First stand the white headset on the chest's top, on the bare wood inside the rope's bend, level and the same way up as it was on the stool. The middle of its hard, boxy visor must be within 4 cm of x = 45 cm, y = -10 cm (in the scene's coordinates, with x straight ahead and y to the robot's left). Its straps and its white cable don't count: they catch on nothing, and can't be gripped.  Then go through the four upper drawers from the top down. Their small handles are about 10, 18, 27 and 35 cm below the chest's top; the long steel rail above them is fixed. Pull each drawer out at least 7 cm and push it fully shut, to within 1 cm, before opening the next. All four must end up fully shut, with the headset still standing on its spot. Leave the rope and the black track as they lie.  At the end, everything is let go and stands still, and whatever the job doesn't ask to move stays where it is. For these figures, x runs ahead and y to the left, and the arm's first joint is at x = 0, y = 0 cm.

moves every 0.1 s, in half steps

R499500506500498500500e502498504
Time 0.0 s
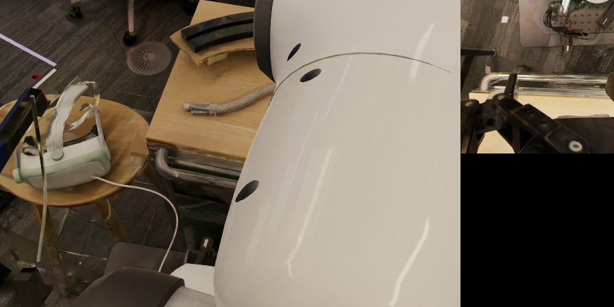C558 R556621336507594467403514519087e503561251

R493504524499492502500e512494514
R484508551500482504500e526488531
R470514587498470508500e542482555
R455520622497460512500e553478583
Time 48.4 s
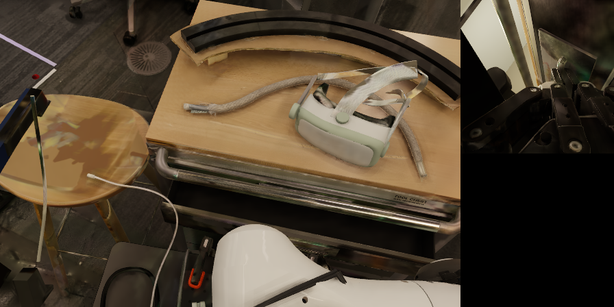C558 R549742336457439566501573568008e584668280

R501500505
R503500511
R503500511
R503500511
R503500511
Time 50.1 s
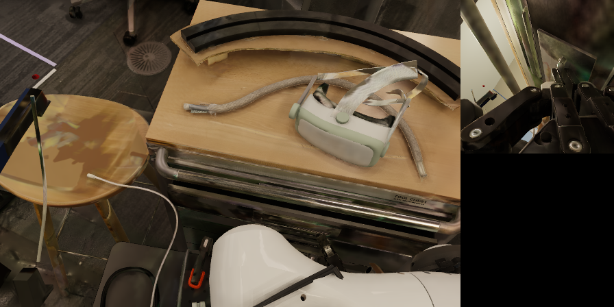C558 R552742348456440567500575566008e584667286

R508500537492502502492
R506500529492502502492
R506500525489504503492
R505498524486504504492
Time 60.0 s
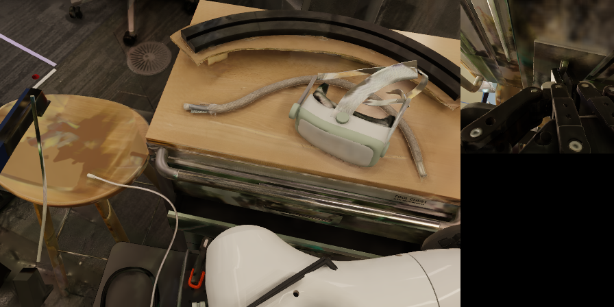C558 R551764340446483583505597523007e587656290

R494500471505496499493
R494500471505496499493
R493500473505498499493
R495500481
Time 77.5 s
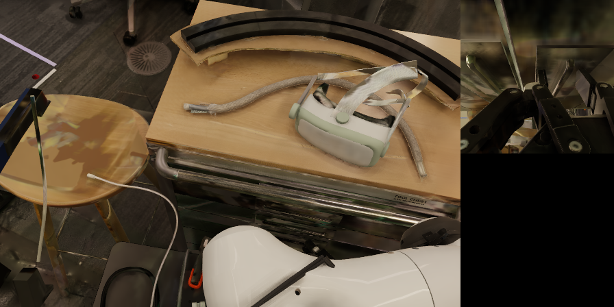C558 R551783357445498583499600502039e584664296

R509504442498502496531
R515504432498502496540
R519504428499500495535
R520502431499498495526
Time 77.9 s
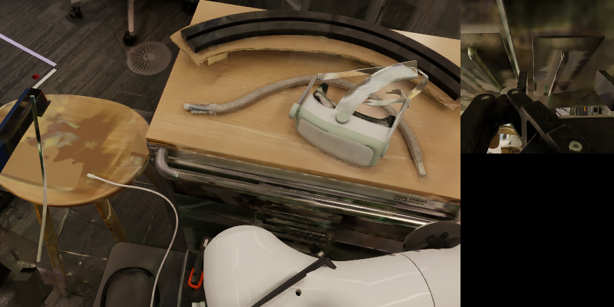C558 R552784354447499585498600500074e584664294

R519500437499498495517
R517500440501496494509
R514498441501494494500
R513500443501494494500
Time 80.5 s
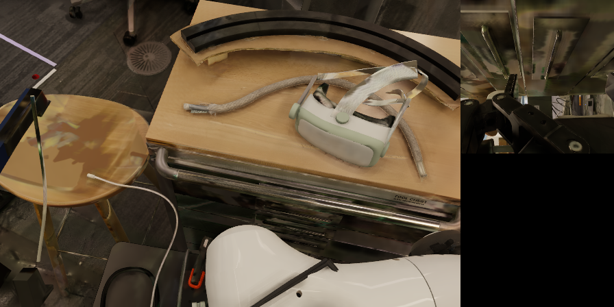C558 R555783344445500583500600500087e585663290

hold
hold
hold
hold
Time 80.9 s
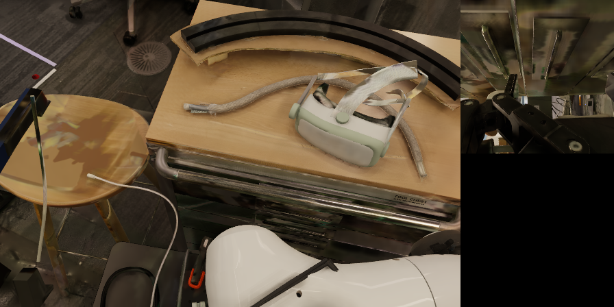C558 R555783344445500583500600500087e585663290

hold
hold
hold
hold
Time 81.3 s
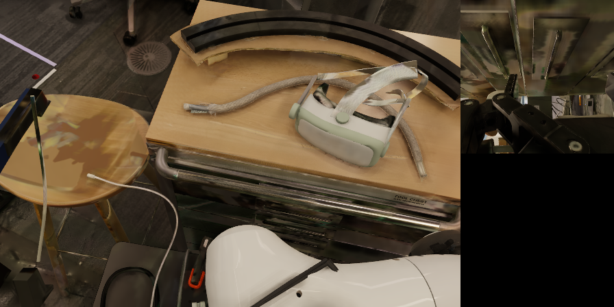C558 R555783344445500583500600500087e585663290

hold
hold
hold
hold
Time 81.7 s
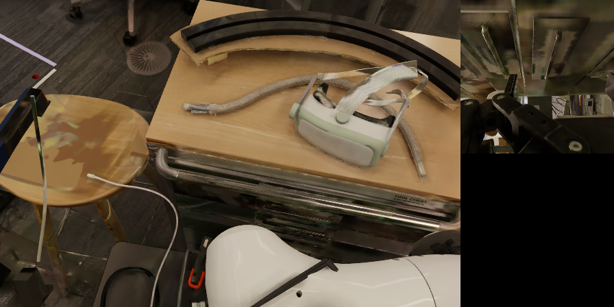C558 R555783344445500583500600500087e585663290

done
